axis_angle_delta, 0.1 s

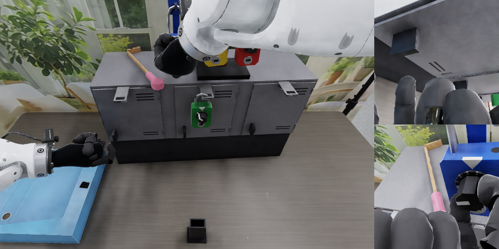R 567 14 474, 99 0 -12, 9 -71 70, 20, tips -31 -139 197, -19 -157 192, -16 -120 109, -5 -119 103, 9 -115 89. L 506 248 199, 86 6 -50, 7 -100 0, 31, tips -36 152 179, -20 182 176, -9 140 101, 4 137 77, 16 137 66. Camera 78 -9 697, 73 0 -69, 0 -100 0

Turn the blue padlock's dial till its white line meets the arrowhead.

right position: 0.0 0.0 0.1; rotation: 0.99 0.03 -0.11 8.5; gripper: 0.0; ring: 0.0 0.0 0.0; little: 0.0 0.0 0.0
left position: 0.0 0.0 0.0; rotation: 0.37 -0.88 -0.31 0.1; gripper: 2.9; thumb: 0.0 0.0 0.0; index: 0.0 0.0 0.0; little: 0.0 0.0 0.0
